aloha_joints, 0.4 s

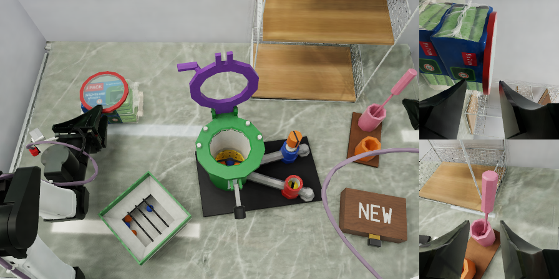R joints -33 100 55 32 -52 0, 447 -434 178, 93 33 -14, 31 -93 -17, 40. L joints 6 106 23 75 3 -90, 423 316 109, 99 7 -13, 13 1 99, 42. Camera 6 -4 869, 43 5 -90, 5 -100 -3
[0.108, 1.845, 0.399, 1.315, 0.057, -1.567, 0.49, -0.577, 1.743, 0.954, 0.552, -0.902, -0.006, 0.47]

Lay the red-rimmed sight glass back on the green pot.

[0.103, 1.884, 0.428, 1.361, 0.053, -1.572, 0.50, -0.577, 1.743, 0.954, 0.552, -0.902, -0.006, 0.47]
